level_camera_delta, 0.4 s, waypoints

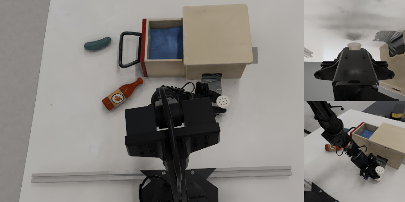R 91 702 225, 75 66 8, -11 0 99, 24. Camera 742, -8 94 32, 100 9 0

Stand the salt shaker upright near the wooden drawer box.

R500511500501501500476
